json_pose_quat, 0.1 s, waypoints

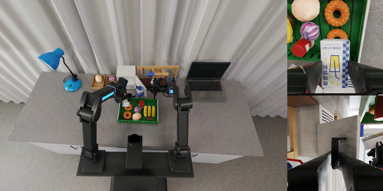R 493 -72 136, 28 90 -33, -96 29 0, 14. L 392 87 122, 19 -16 -97, 7 99 -15, 43. Camera -133 -39 1094, 50 0 -86, 0 -100 0
{"right": {"position": [0.493, -0.072, 0.136], "rotation": [0.465, -0.485, 0.656, 0.343], "gripper": 0.014}, "left": {"position": [0.392, 0.087, 0.122], "rotation": [0.096, 0.027, 0.992, -0.078], "gripper": 0.043}}

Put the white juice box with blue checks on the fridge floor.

{"right": {"position": [0.493, -0.071, 0.136], "rotation": [0.465, -0.485, 0.657, 0.341], "gripper": 0.000}, "left": {"position": [0.471, 0.090, 0.131], "rotation": [0.411, 0.093, 0.897, -0.135], "gripper": 0.032}}
